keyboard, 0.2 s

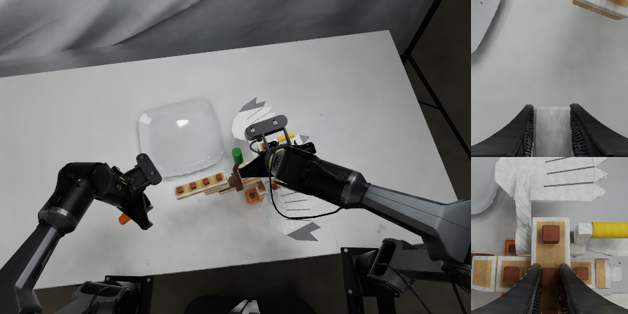R 44 663 285, -12 87 47, 95 -4 31, 13. L -257 716 196, 13 99 6, 58 -2 -81, 26. Camera 840, -5 92 40, 100 6 0

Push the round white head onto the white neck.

R> f2 w1 x13 L> d14 r15 w4 i2 e3 l4 x26
